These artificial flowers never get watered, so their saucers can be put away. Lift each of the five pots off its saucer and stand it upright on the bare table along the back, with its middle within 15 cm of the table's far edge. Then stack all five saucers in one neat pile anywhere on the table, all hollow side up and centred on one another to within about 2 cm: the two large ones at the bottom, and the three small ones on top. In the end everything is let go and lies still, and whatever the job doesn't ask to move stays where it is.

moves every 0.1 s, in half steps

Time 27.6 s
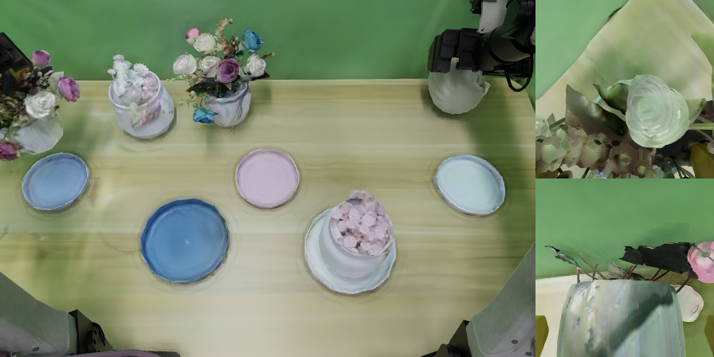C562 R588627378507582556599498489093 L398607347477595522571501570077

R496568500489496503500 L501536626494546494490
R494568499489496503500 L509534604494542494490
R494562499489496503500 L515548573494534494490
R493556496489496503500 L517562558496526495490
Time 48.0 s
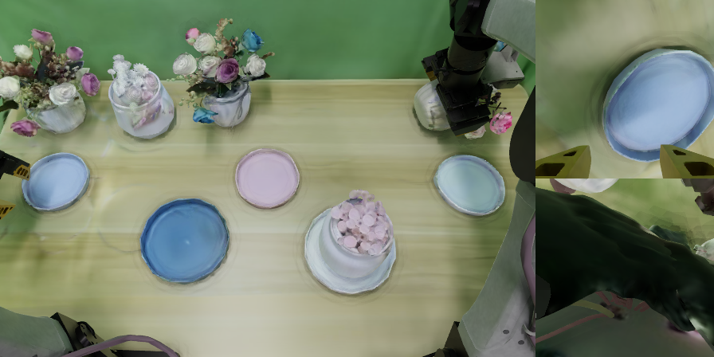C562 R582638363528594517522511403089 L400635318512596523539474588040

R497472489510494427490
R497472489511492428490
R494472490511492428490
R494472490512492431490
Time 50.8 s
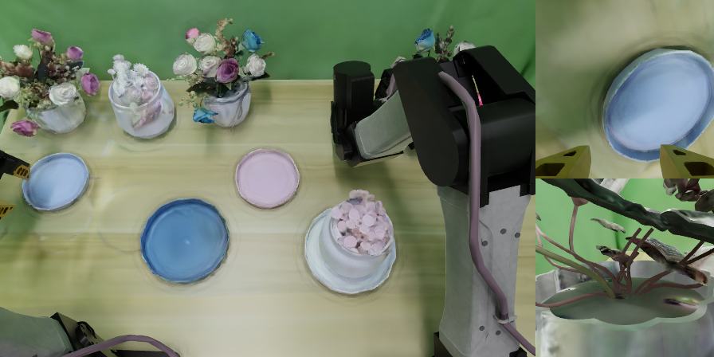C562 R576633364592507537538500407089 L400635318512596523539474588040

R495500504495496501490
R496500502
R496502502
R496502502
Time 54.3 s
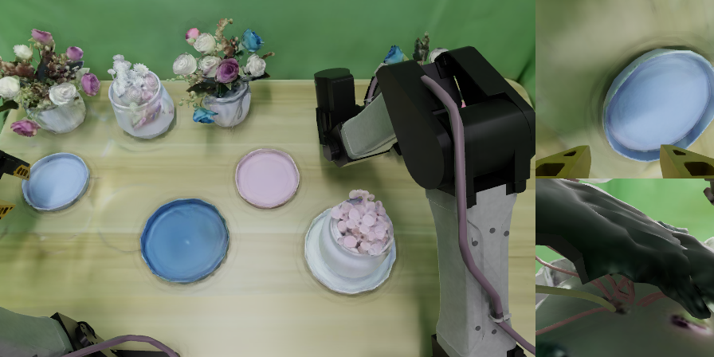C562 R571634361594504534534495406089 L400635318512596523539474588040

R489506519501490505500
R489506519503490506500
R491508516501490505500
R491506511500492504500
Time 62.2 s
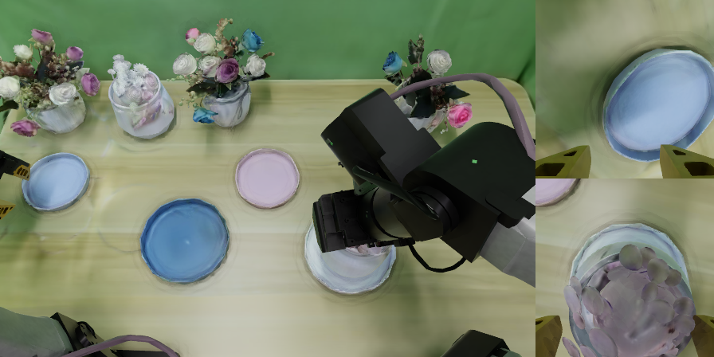C562 R530619298496595530598498518076 L400635318512596523539474588040

R504506505
R504502505
R502500504
R503500502
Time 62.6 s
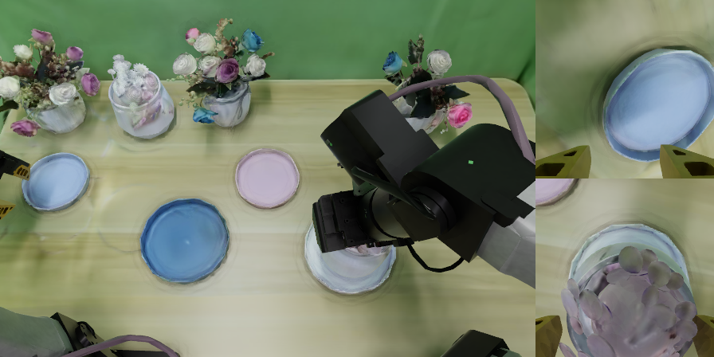C562 R530619298496595530598498518076 L400635318512596523539474588040

R503500502
R503500502499504502460
R503498502499502502460
R496488507502502504460
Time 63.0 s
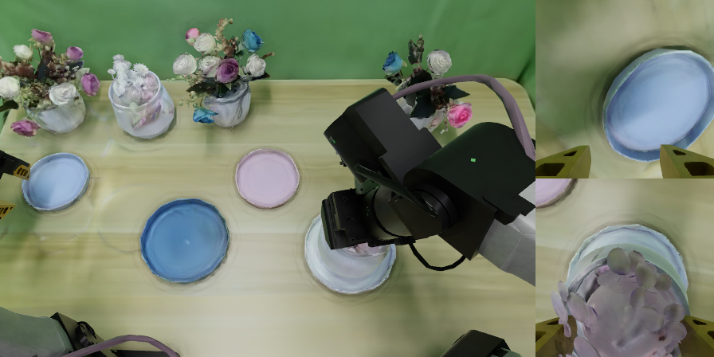C562 R531620298496596529599499517058 L400635318512596523539474588040

R490476513507500504460
R490450513507500504460
R489422515507500504490
R492414509505500503490
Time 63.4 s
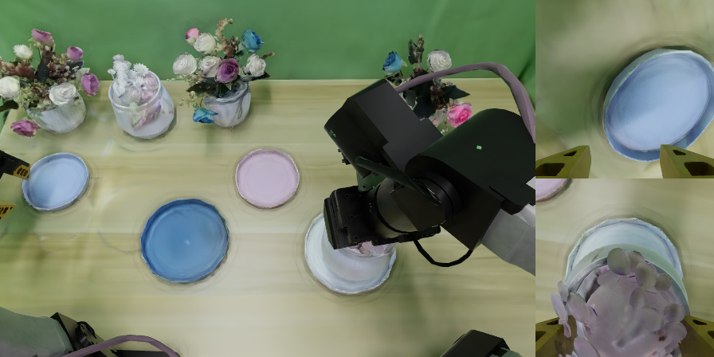C562 R531616298498596527599498517058 L400635318512596523539474588040

R493420508505500503490
R497446505
R493462508507500504490
R491468511509500505490
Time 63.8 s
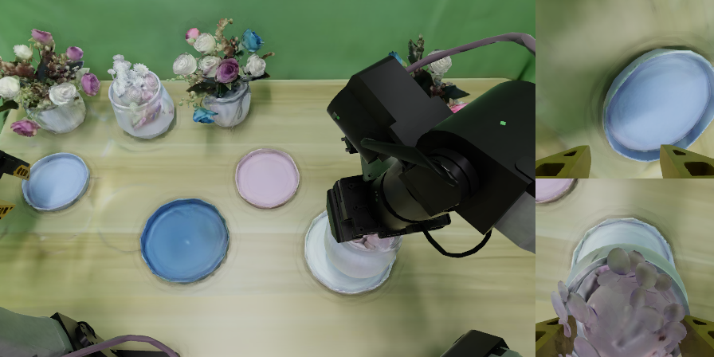C562 R531611297499597525599497517058 L400635318512596523539474588040

R491468511509500505490
R491468511509500505490
R491468511509500505490
R494474510507500504490
R499486506
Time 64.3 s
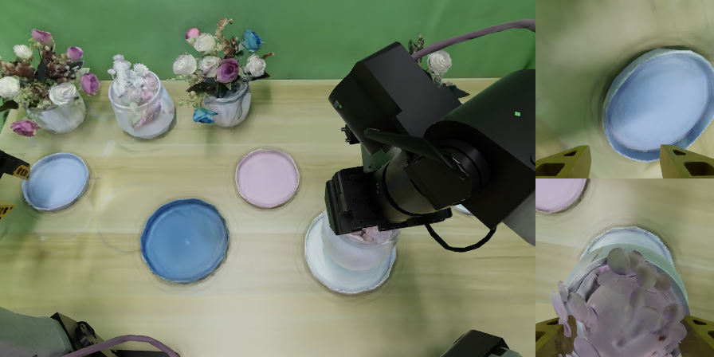C562 R530608298497596528599499517058 L400635318512596523539474588040

R502494501
hold
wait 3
R497498526 L504524493
R493500552 L510548487500498500500
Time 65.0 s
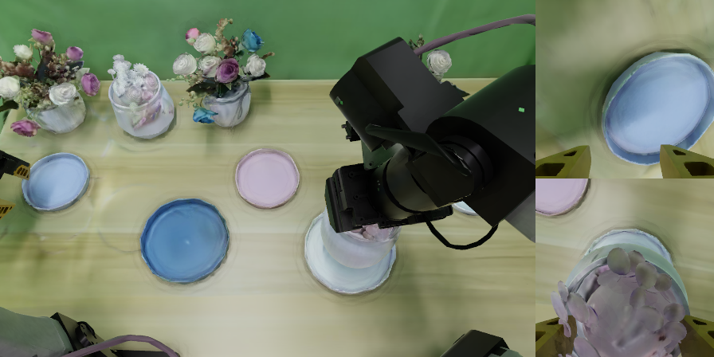C562 R530607300497596529599499516058 L399636318511596525539473588040

R486504600 L513560482
R479512633 L515556481496498495500
R476514654500498500490 L510546487
R475514656 L507544488496498495500
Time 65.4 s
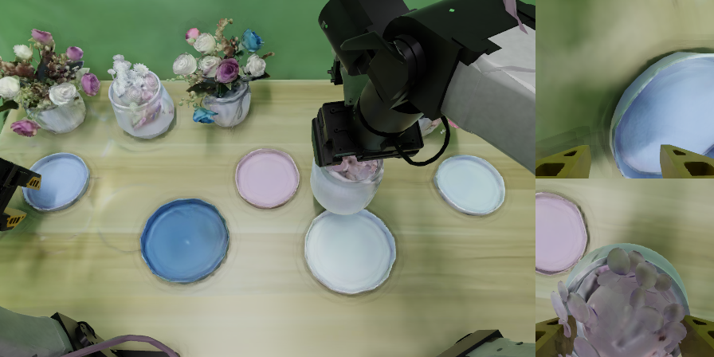C562 R527608323498596529599498513058 L400642317510596526540472588040

R475512659 L509544489494498494500
R473512662 L509544489494498494500
R475514652 L509534489494498494500
R478516635 L509526489494498494500
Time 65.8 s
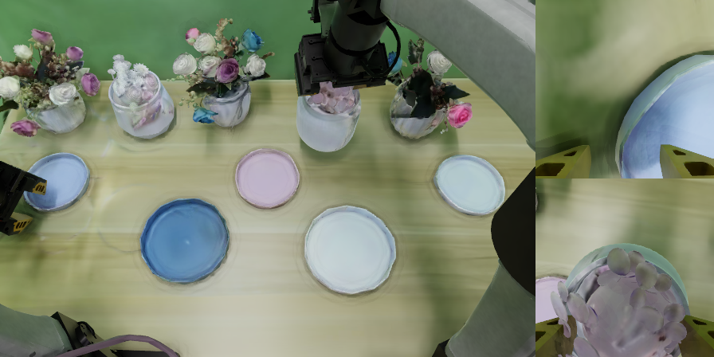C562 R523609350498595530599498514058 L401646317511596525539473588040

R485524593 L506520490496498495500
R489532567 L506520490496498495500
R493544535 L506520490496498495460
R497556521 L506518490496498495460
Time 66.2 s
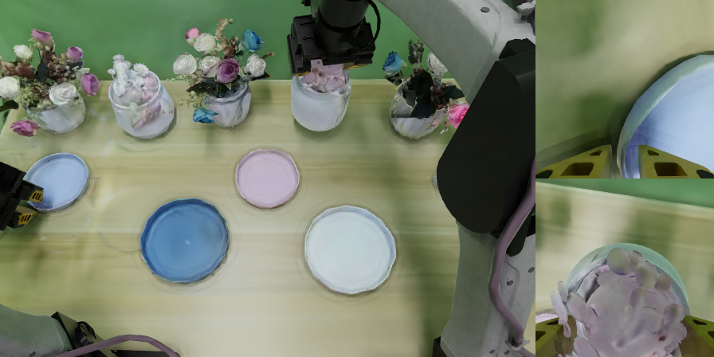C562 R521612361498595531599498515058 L401646317511596525539473588009

R497558512 L507514492496500495486
R502566501493500500490 L505512491
R506564490488500500490 L495474504499500502500
R506552490488500500490 L485438514504500505500
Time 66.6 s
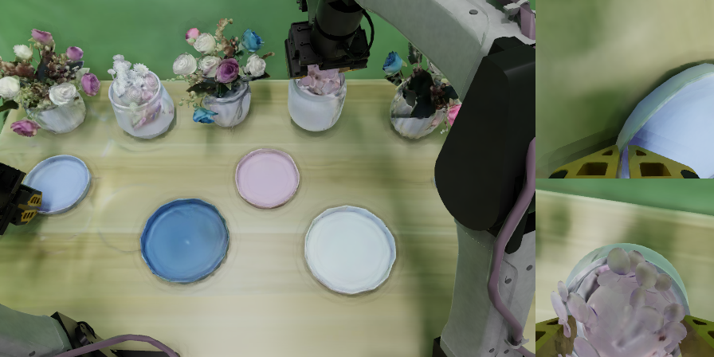C562 R521616363497595532599498515058 L402646316513596524537473589002

R504540493491500499490 L492424507502500504498
R504534493493500500490 L495418504504502505499
R504534493493500500490 L491430508507502508499
R504534493491500499490 L484444516510502510499
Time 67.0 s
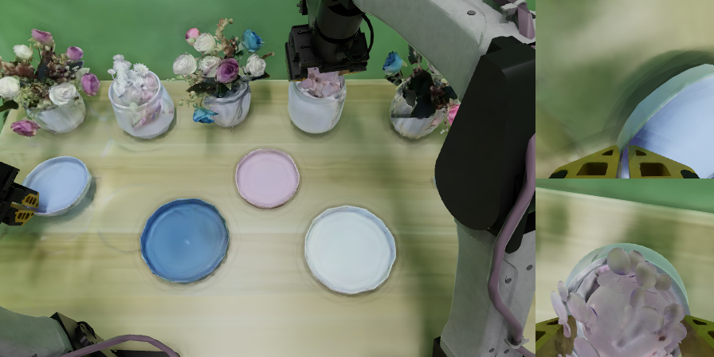C562 R521618363497595531599498515058 L404641313517597519536476590002

R504526493491500499518 L481456521512502511499
R502514497496500500518 L482458520512502511499
R502506497497500501516 L482460520510502510499
R500506496 L483460518510502510499
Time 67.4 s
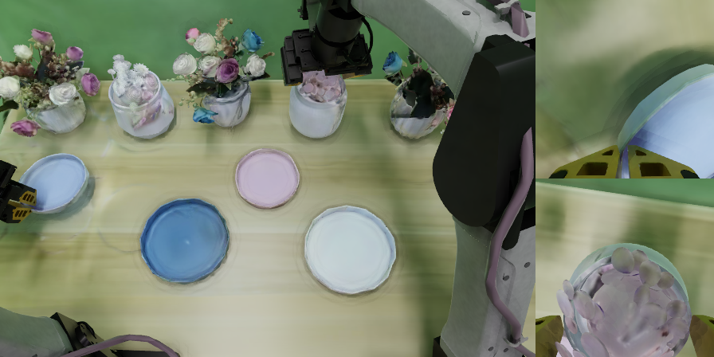C562 R521620363497595530599499515075 L403639314515597521537475590002

R499474497503498502500 L484466516510502510499
R497442501510498503500 L492478509505502507499
R499410490516500505500 L498492503
R499380481520500505500
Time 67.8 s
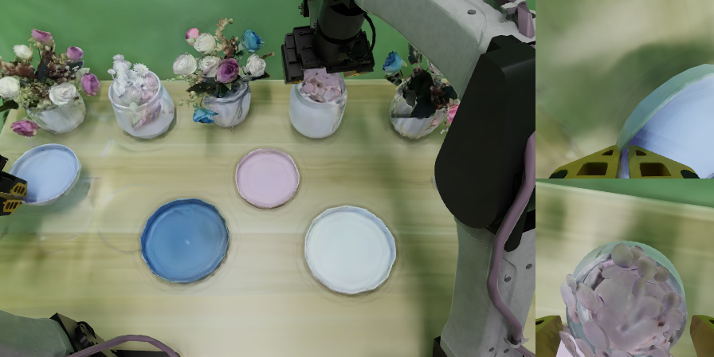C562 R521616362497595530599499515075 L401636316512596523538474589002

R504382470522496506464
R506398466519494507464
R519452439504484509483
R529506413487474506500
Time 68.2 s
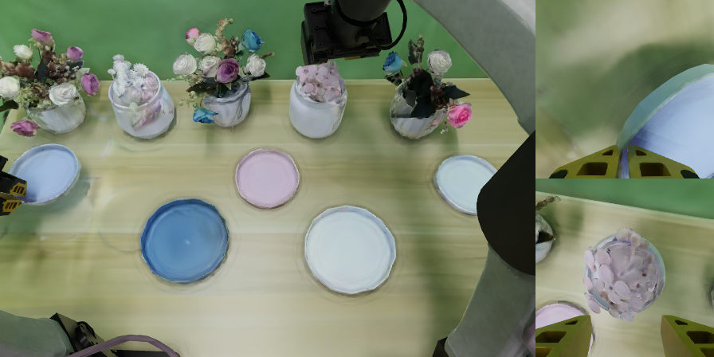C562 R524604355492593537598501518040 L401636316512597523538474589002

R542546391473462507500
R547558379469452510500
R547562370465446512500
R544560364465442512500
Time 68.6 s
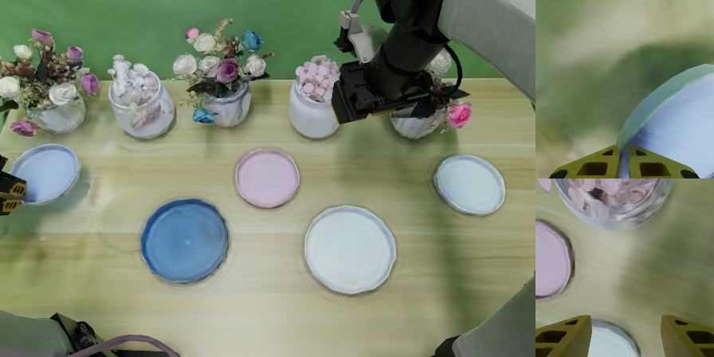C562 R534615336484598515593510535040 L401636316512597523538474589002

R541560364463442511500
R540560366464442510500
R533556387472448509500
R527552405477454508500
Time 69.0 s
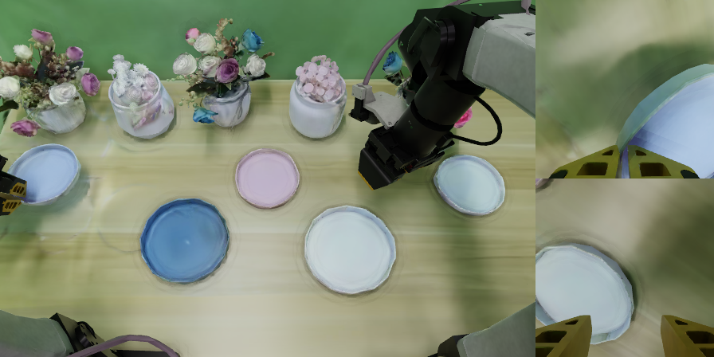C562 R542627316480597489582522553040 L401636316512597523538474589002

R515550435486468508500
R508550454492478507500
R501530475497486505500
R496512484498492503500
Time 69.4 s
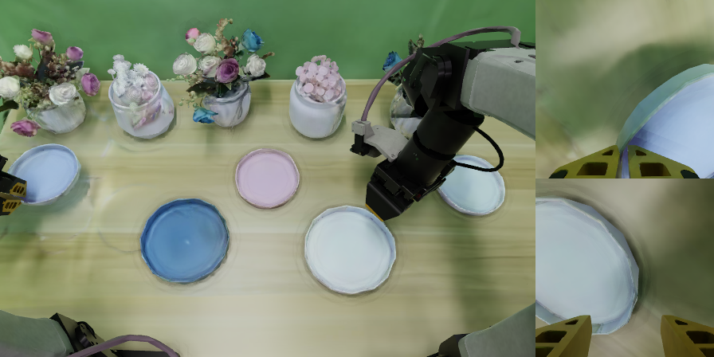C562 R545634310480596482576527560040 L401636316512597523538474589002

R494502490
R494500490
R494500490
R496500491
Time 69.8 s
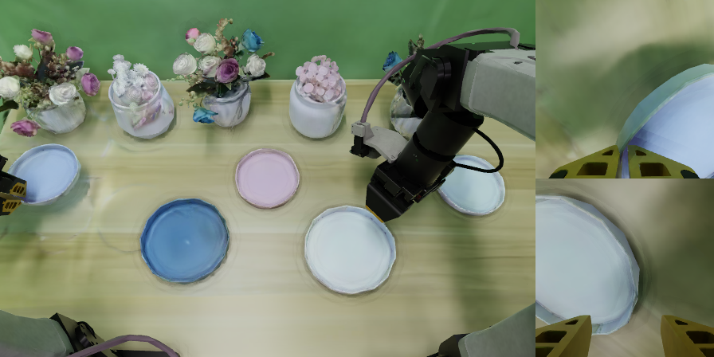C562 R545635309480596482575527560040 L401636316512597523538474589002

R495500493
R496498495
R498498496
R498496499
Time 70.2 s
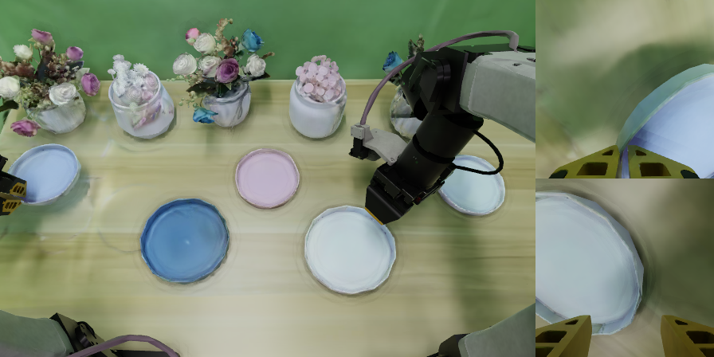C562 R544635308479596481575528561040 L401636316512597523538474589002

hold
hold
hold
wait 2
R503522499
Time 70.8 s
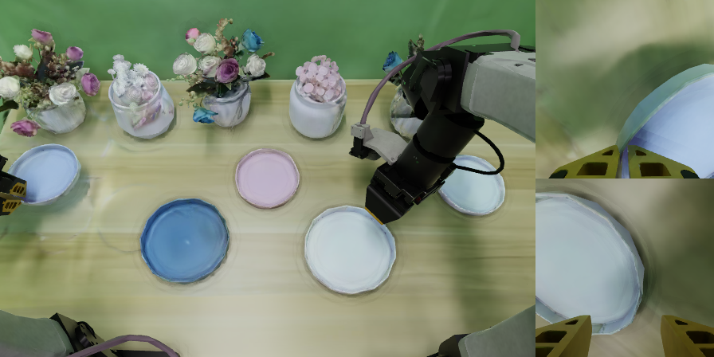C562 R544635309479596482574528561040 L401636316512597523538474589002

R503546499
R505558496
R504562493
R505554491491500499500
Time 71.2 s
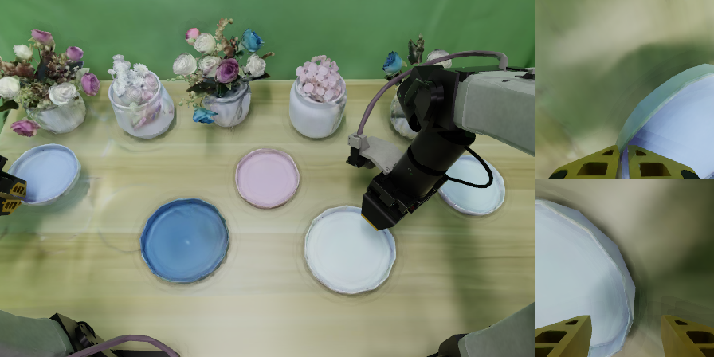C562 R544642309479597484574526562040 L401636316512597523538474589002

R505546491491500499500
R504538493493500500500
R505538496494502499500
R504530493493502500500
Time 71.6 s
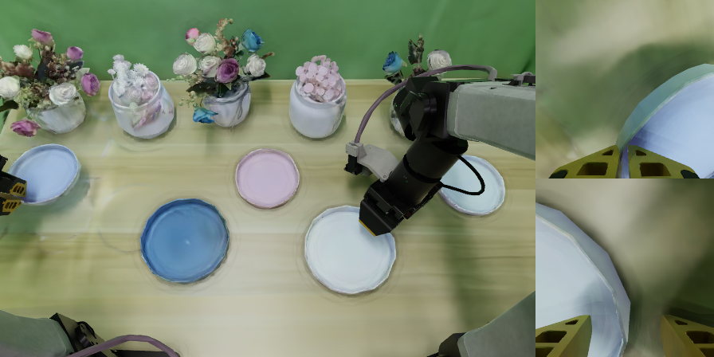C562 R544646309479596484574526562040 L401636316512597523538474589002

R504522493491502499500
R504520493492502498500
R504520493492502498500
R504520493492502498460
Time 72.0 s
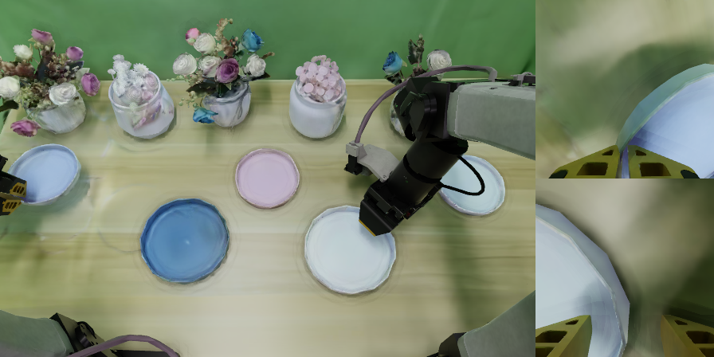C562 R544646309479596484574527562027 L401636316512597523538474589002

R504518493492502498460
R504518493494502499486
R506516494494502499500
R504482509498502499500
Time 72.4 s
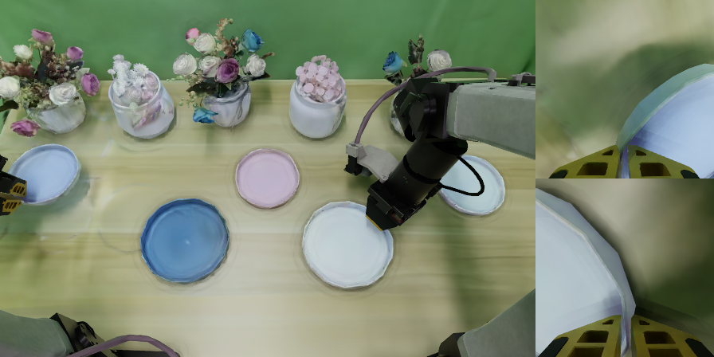C562 R544646308478596483574527562003 L401636316512597523538474589002

R503448523504502498500
R504434514501500498497
R504430505501500498497
R503448502
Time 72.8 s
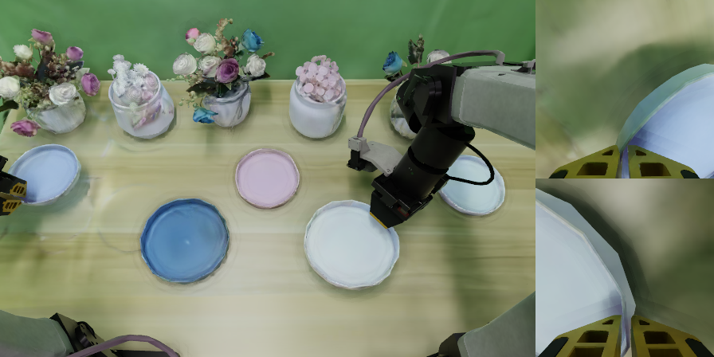C562 R544640306478595477574531560003 L401636316512597523538474589002

R504462514510500499497
R502474520513500498497
R503476518510500499497
R503476518510500499497
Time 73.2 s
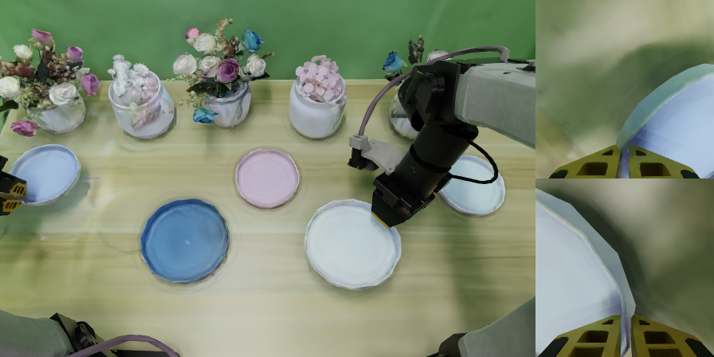C562 R544638306478595478574531560003 L401636316512597523538474589002

R503476518510500499497
R503480515508500498497
R502488508
R503496502
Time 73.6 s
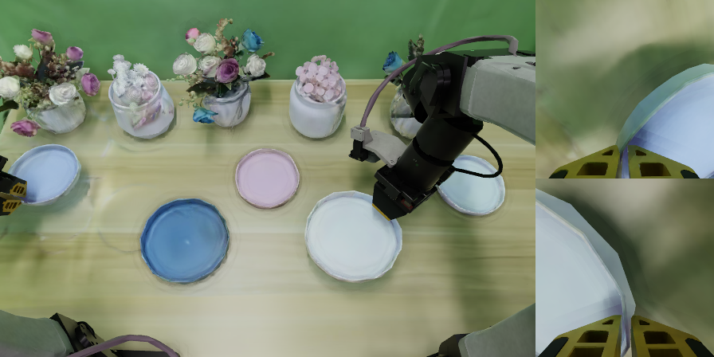C562 R544636308479596481574528561003 L401636316512597523538474589002

hold
hold
hold
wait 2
R475494504
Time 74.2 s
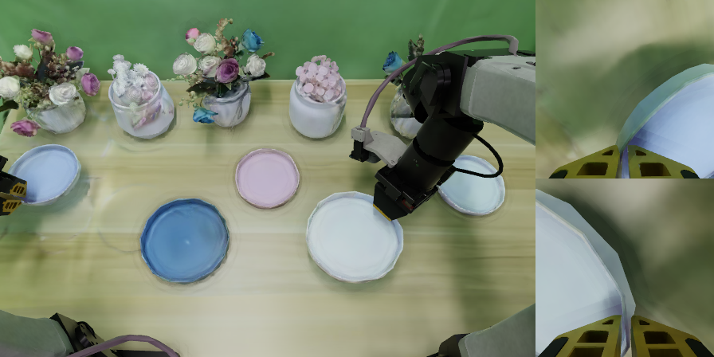C562 R545636308479596481574528561003 L401636316512597523538474589002

R449490505500498500497
R401482508500494500497
R367478506499492502497
R345476508496494502497
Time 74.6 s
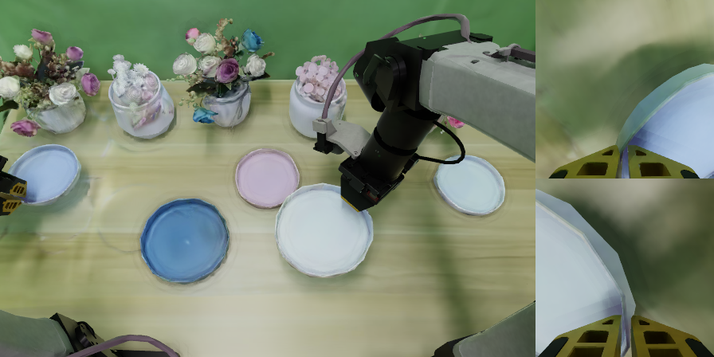C562 R529631311482597485569524569003 L401636316512597523538474589002

R337482506490498501497
R334488504487498502497
R332490503487498502497
R337490503488500500497
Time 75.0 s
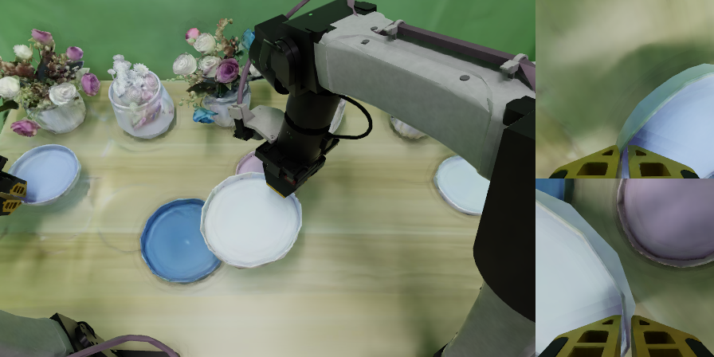C562 R502625313483597483563524574003 L401636316512597523538474589002

R337492503488498500497
R366504501491500499497
R394516499491500499497
R436540495489502498497
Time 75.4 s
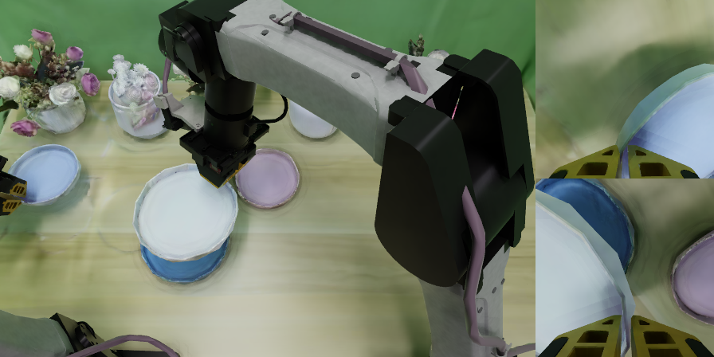C562 R481622315483597482560524576003 L401636316512597523538474589002

R456560496489502498497
R477558491489502498497
R483546490491502499497
R487536486489502498497
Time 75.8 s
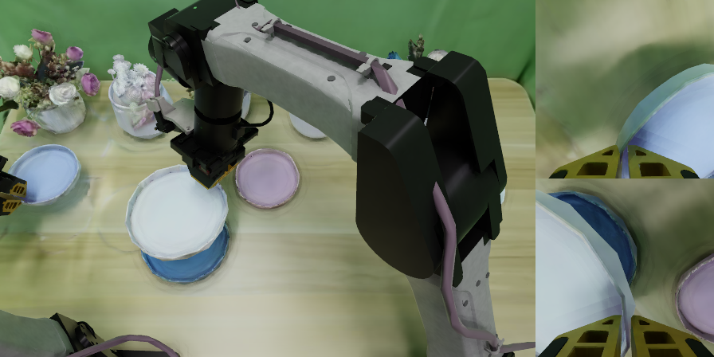C562 R479625316483597483561524575003 L401636316512597523538474589002

R489534482489500496497
R492534482490500497497
R491534483490500497497
R493530484490500497497
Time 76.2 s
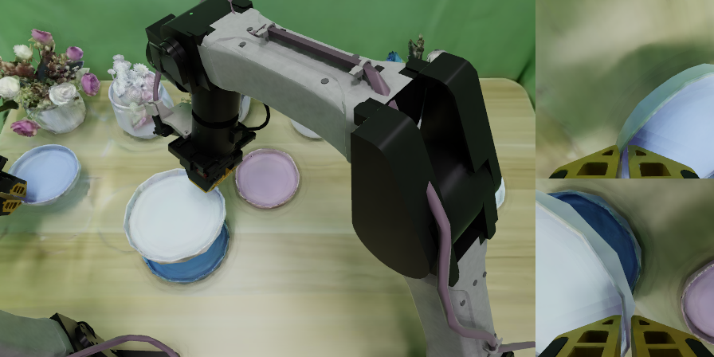C562 R478627315483597481562525575003 L401636316512597523538474589002

R497524489492500498497
R500514493
R501504498
hold
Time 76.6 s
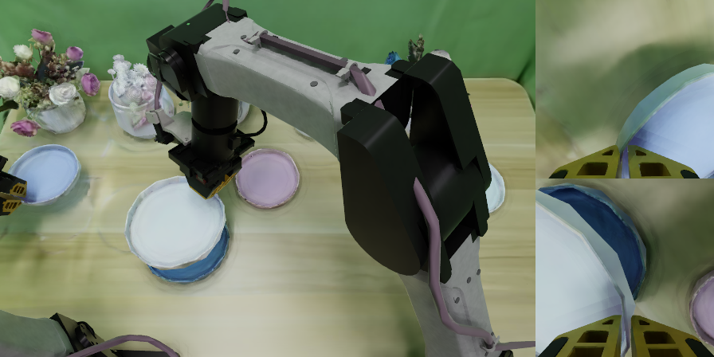C562 R477629314484596478562527574003 L401636316512597523538474589002

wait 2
R499516497
R499534495
R501550491
R501558491
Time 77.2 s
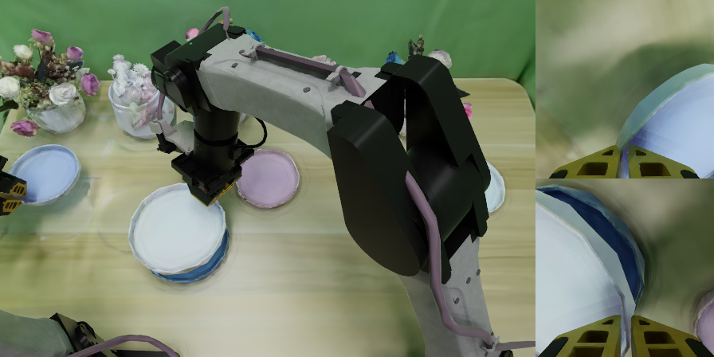C562 R477636313483596479562527574003 L401636316512597523538474589002

R502550492
R504540493
R505522496
R501510498
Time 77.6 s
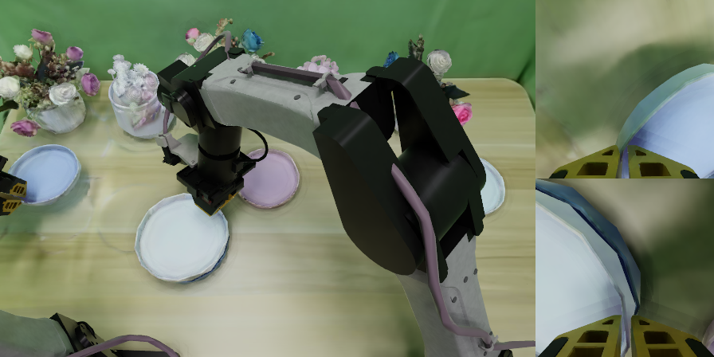C562 R477642312484596478562527574003 L401636316512597523538474589002

hold
hold
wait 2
R500502500500500500514
R500500500500500500512
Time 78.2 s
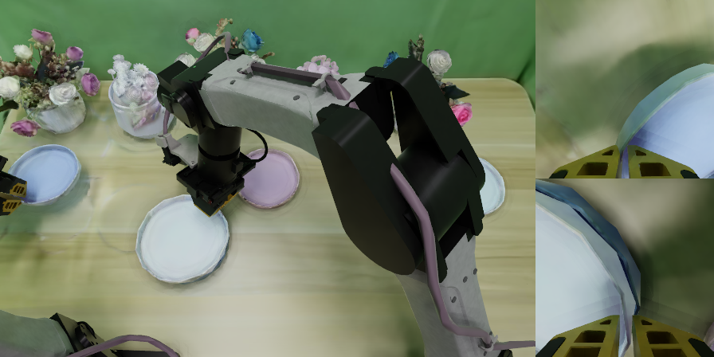C562 R477642312484596478562527574010 L401636316512597523538474589002

R500500500500500500508 L517494494500512500499
L537488489500524500499
R497468512503500502500 L571478481502550501499
R494436527506500506500 L597466475506570501499
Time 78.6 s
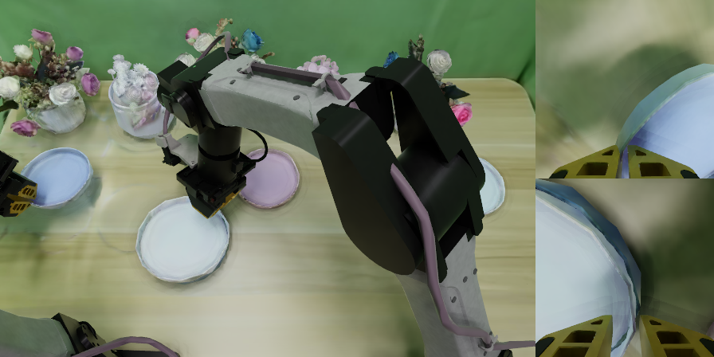C562 R477641312484596478562527574015 L408634314516597519550476583002

R505416535509502508500 L617458468508584502499
R516410540513504510500 L625458468509592501499
R570418536513514510525 L627462467509594501499
R606410540520522514525 L626464466508596498499
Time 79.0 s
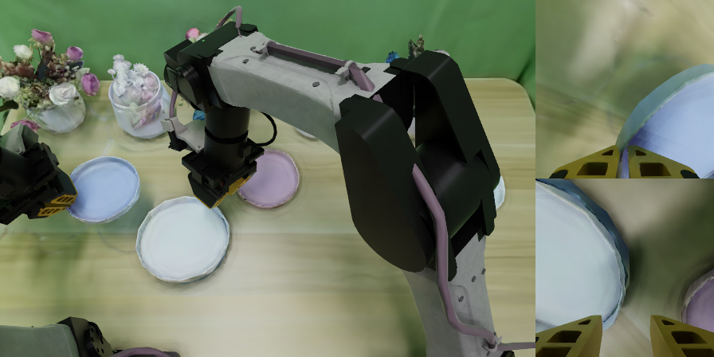C562 R483634315483596478566527570033 L429627309523597510582475551002

R645412537523528516512 L622466464508592498499
R661426533524530514500 L619468465508590498499
R669446524522530510500 L598478471508574498499
R671454520521530508500 L576488477506558497499
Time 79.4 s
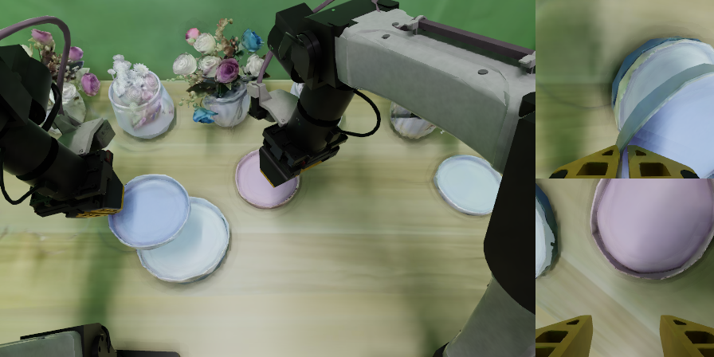C562 R510625320474596491578526557039 L448622304526597499596474508002

R670462517518530506500 L546510485506538497499
R670466517517528503500 L530528487504524498499
R668474516513526501500 L515526486502514497499
R667480511509524501500 L509516489502508497499
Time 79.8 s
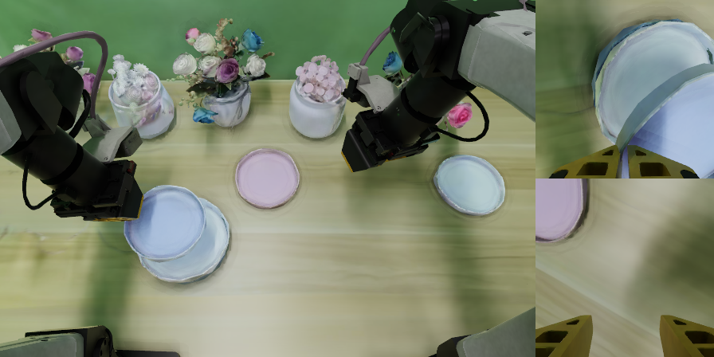C562 R539623324472596502589525539039 L452625303526597496596474496002

R665488505504522500500 L505508491
R665494503501520498500 L504506493
R663504506497520498500 L504506493
R663510513492518498500 L506506494
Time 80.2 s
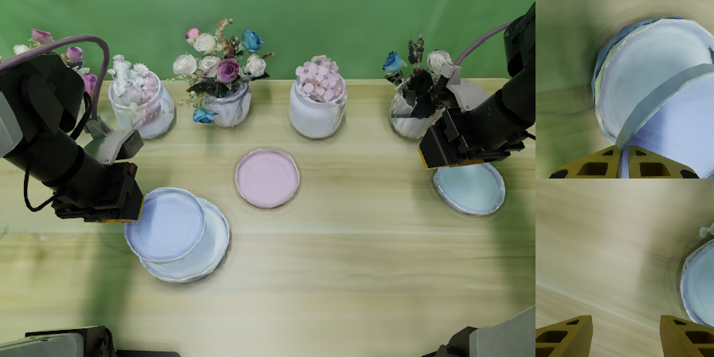C562 R567625324472596502594527520039 L452626302526596495596474495002

R665510519492520498500 L505502496
R667510518491520495500 L504500498
R646512515494516494500
R622514508494510494500
